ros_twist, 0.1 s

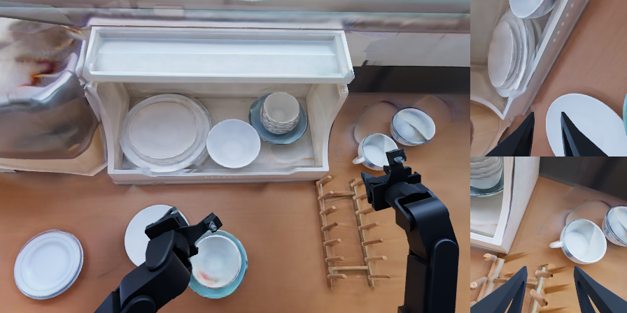R 519 -311 137, 74 2 -67, 20 -96 19, 52. L 440 161 116, 71 2 -70, -62 -45 -65, 29. Camera 306 69 782, 38 -7 -92, -5 -100 5

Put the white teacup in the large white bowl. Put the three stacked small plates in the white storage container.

right_twist: {linear: {x: 0.022, y: -0.025, z: -0.005}, angular: {x: 0.21, y: 0.07, z: -0.07}}
right_gripper: {position: 0.054}
left_twist: {linear: {x: -0.083, y: 0.117, z: -0.002}, angular: {x: 0.18, y: -0.07, z: -0.05}}
left_gripper: {position: 0.030}
